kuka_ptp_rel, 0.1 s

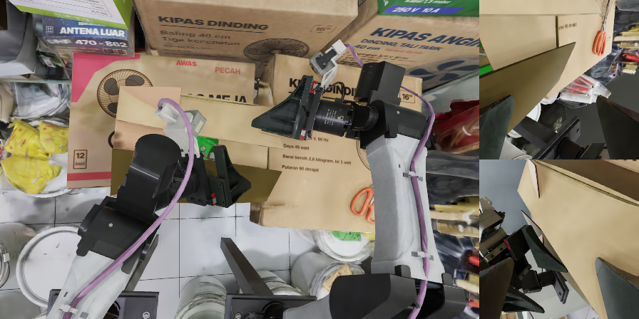R joints -7 121 103 -60 -66 0, 419 -89 182, 20 90 -39, 14 -42 -90, 87. L joints -18 83 51 -10 35 -42, 306 -34 152, 40 -73 -55, -6 -62 78, 86. Camera 292 37 701, 10 -16 -98, 9 -98 17

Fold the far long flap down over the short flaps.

R: PTP_REL {A1 0.15, A2 0.21, A3 -0.67, A4 0.01, A5 -0.04, A6 0.07}
R: GRIP(86.9)
L: PTP_REL {A1 -0.01, A2 0.00, A3 0.13, A4 -0.21, A5 -0.02, A6 0.00}
L: GRIP(87.0)
